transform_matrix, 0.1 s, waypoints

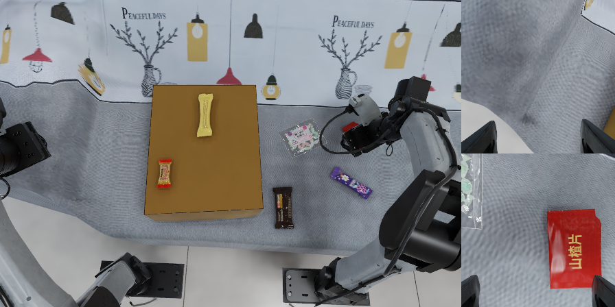R 378 -322 63, 25 14 -96, 52 -86 1, 81. L 232 396 289, 43 26 -87, 51 -86 0, 60. Camera 52 8 806, 34 1 -94, 4 -100 0
right matrix: 0.820 0.516 0.248 0.378 0.497 -0.856 0.140 -0.322 0.284 0.009 -0.959 0.063; gripper: 0.081
left matrix: 0.748 0.506 0.430 0.232 0.436 -0.862 0.257 0.396 0.501 -0.005 -0.866 0.289; gripper: 0.060

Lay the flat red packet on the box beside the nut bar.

right matrix: 0.793 0.544 0.275 0.386 0.514 -0.839 0.178 -0.343 0.327 0.001 -0.945 0.059; gripper: 0.082
left matrix: 0.748 0.506 0.429 0.232 0.435 -0.863 0.259 0.396 0.501 -0.007 -0.866 0.290
